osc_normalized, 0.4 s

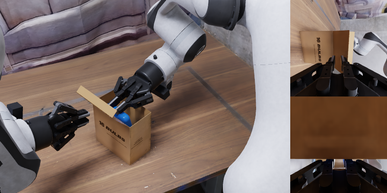R 495 -127 164, -33 91 -26, -94 -34 0, 20. L 451 -13 198, 33 -91 -26, 9 -24 97, 16. Camera -221 134 806, 70 -34 -63, -43 -90 0

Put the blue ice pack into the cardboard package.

[0.001, -0.001, -0.005, 0.000, 0.000, 0.000, 1.00, 0.000, 0.000, 0.000, 0.000, 0.000, 0.000, 0.63]
